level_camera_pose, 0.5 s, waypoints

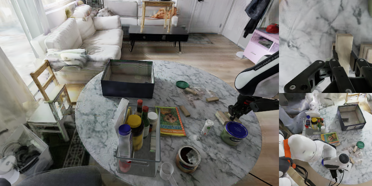R 526 566 524, 0 100 -1, -98 0 -18, 25. Camera 597, 3 63 78, 100 -5 0
R632641381500600499402500482025

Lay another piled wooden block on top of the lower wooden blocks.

R632642386499600504401500483000
